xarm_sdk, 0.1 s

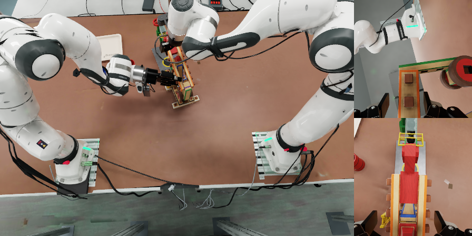R 429 -8 267, 31 7 -95, 30 -95 3, 90. L 298 -24 189, -18 -97 -13, 24 8 -97, 58. Camera -257 11 1030, 39 -1 -92, -5 -100 -1
right.set_servo_cartesian([428.8, -8.3, 267.2, 178.5, -18.6, 18.0])
right.set_gripper_position(850)
left.set_servo_cartesian([297.6, -24.2, 189.0, -97.6, 12.6, 167.6])
left.set_gripper_position(552)

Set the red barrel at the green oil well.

right.set_servo_cartesian([428.4, -8.1, 267.5, 178.4, -18.7, 18.1])
right.set_gripper_position(849)
left.set_servo_cartesian([300.3, -23.8, 186.6, -97.5, 12.0, 167.7])
left.set_gripper_position(550)
